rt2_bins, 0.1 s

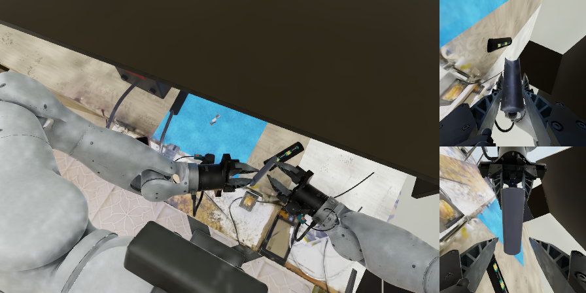R 336 -46 97, 30 93 -20, 48 3 88, 53. L 289 -7 118, 51 -83 -25, 50 5 86, 36. Camera 94 -6 839, 30 16 -94, 46 -89 0

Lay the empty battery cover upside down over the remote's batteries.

0 129 130 127 128 128 128 107 128 128 128 128 128 128 177
